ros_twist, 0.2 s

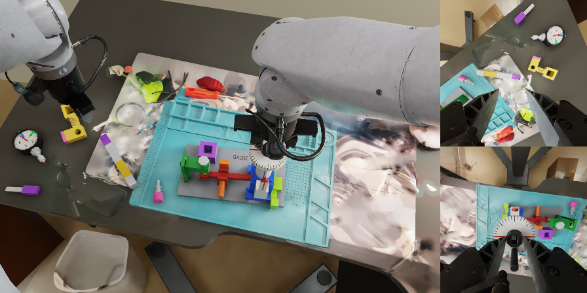R 413 -5 195, 3 0 -100, -6 100 0, 26. L 455 393 169, -1 0 -100, 62 78 -1, 46. Camera 83 40 790, 47 7 -88, 16 -99 0

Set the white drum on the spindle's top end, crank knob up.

right_twist: {linear: {x: 0.001, y: 0.000, z: -0.015}, angular: {x: 0.00, y: 0.00, z: 0.00}}
right_gripper: {position: 0.000}
left_twist: {linear: {x: 0.000, y: 0.000, z: 0.000}, angular: {x: 0.00, y: 0.00, z: 0.00}}
left_gripper: {position: 0.046}
